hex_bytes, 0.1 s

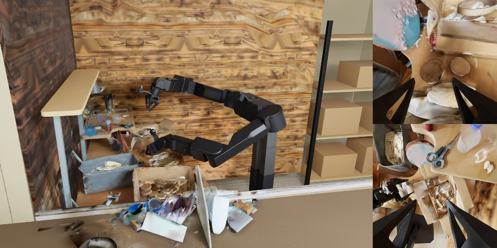R -230 596 1919, -39 91 -15, -35 0 93, 61. L -204 820 1777, -58 63 52, 67 0 74, 76. Base. Camera 864, 0 34 94, 100 0 0

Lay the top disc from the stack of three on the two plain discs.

80080080080080080062281B81A81C7F5815808397800800800
